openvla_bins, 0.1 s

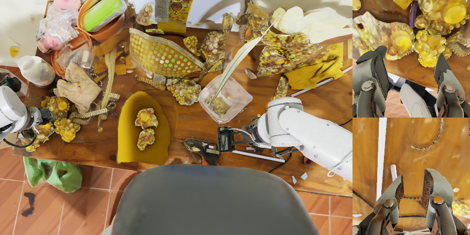R 221 61 918, -10 21 97, -5 -98 20, 24. L -387 15 888, -2 12 99, 89 -45 7, 56. Camera 944, 0 -20 -98

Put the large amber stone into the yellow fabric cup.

128 128 128 128 128 128 51 111 127 134 125 126 115 121
